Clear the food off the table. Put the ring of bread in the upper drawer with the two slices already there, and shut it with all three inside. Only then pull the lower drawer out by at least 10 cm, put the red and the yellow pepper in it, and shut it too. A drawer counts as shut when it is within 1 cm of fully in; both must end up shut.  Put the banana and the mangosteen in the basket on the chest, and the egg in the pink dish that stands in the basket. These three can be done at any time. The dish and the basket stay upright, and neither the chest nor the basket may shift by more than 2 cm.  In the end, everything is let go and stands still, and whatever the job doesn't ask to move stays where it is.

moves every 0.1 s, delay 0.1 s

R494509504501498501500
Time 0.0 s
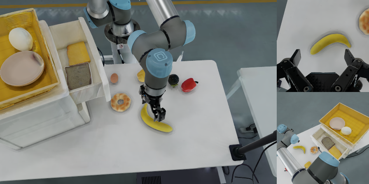C562 R512693328496599489548492413088

R478534517505492503500
R458563534510485504500
R443581551513479505500
R440583561514478504500
R447570561513480503500
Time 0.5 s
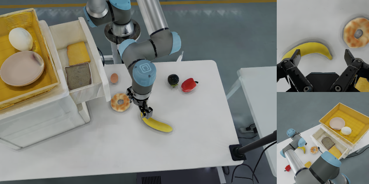C562 R496716342492600500565506424088

R464544544509487501500
R483519521504494500500
R496503504
hold
hold
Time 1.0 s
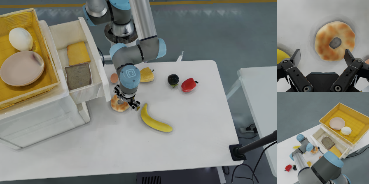C562 R484731356489599509575514436088

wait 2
R501503499500500500467
R501509499500499499467
R501509499500499499468
R500505500500500500484
R499507501
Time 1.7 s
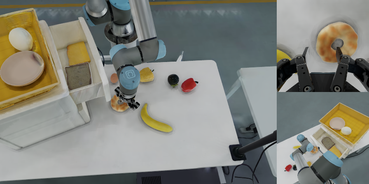C562 R485733356490599509576513436056

R498512502
R498516502
R498514502
R498511501
R499510502
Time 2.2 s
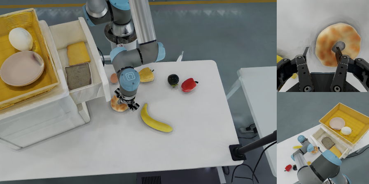C562 R484738356490599509575514436055

R499509501
R499507501500499500460
R499504501500499500460
R499502501500500500460
R499501501500500500461
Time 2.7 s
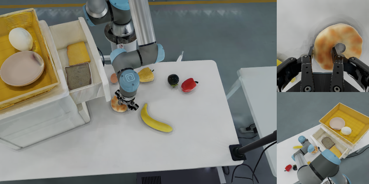C562 R484740357490599509576513436034

R500501500500500500472
R500501500500500500472
R500501500500501500472
hold
hold
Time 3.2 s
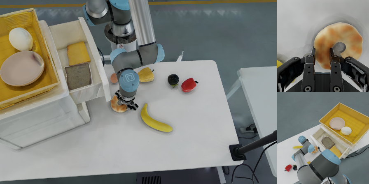C562 R484740357490599509575513436028

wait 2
R500494500
R500488500
R500482500
R500482500
R500482500
R500488500
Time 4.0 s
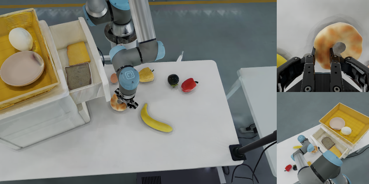C562 R484735357490599509575514436028

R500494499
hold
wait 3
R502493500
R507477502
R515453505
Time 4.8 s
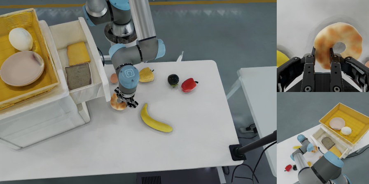C562 R484732357490599509575514436028

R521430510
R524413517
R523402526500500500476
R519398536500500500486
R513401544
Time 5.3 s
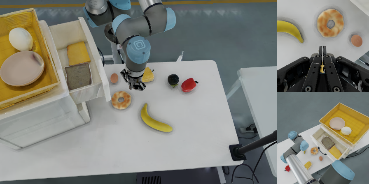C562 R493696364490599509575514436001

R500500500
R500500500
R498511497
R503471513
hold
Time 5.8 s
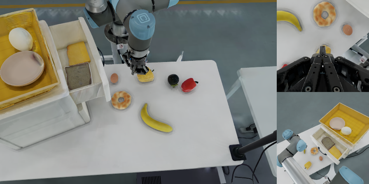C562 R495682370490599509575514436000

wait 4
R500505498500498500500
R499518494500494498500
R496536488500488496500
R493552486499482495500
R490561486498478494500
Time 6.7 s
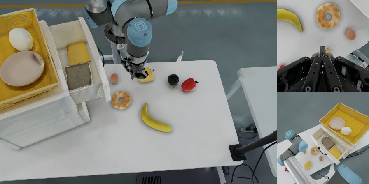C562 R494691368492599508582511444000

R487565489497477494500
R485562492497477494500
R485555497497479496500
R487542500497483497500
R491527501498489498500
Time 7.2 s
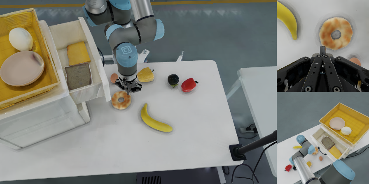C562 R488718364499600502597502475000

R496511500499495499500
R499503500
hold
hold
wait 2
R500505500500500500540
